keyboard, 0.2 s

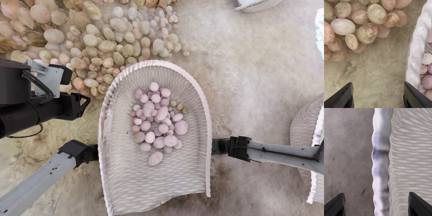R 615 414 -45, 9 88 46, 97 2 -23, 65. L -259 346 119, 6 85 52, 99 1 -12, 50. Camera 573, 2 97 25, 100 -3 0

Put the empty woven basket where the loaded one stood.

R> d1 f3 w1
